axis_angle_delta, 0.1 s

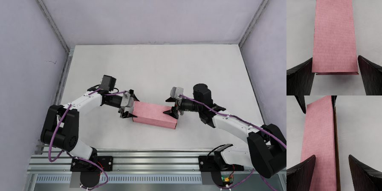R 243 -57 123, 25 92 -31, 97 -23 9, 58. L 243 85 100, -12 -92 -38, -96 21 -20, 72. Camera -167 21 946, 50 4 -87, 0 -100 -4

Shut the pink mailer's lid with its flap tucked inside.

right position: -0.3 0.0 -0.6; rotation: -0.30 0.90 0.30 1.4
left position: -1.0 0.3 -0.1; rotation: 0.29 0.90 0.33 1.5; gripper: 6.4
